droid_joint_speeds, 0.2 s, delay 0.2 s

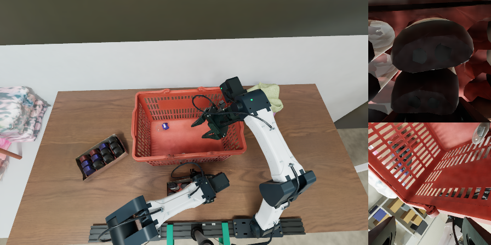R joints 20 111 122 -87 -43 59, 332 -9 300, -6 71 -70, -58 -60 -55, 58. L joints -66 97 61 -52 0 -69, 126 -12 58, 1 -2 -100, 8 -100 2, 40. Camera 46 59 916, 46 -2 -89, -3 -100 0

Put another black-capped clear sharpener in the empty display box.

[0.00, 0.00, 0.00, 0.00, 0.00, 0.00, 0.35, -0.01, 0.00, -0.02, 0.02, 0.00, 0.02, 0.43]
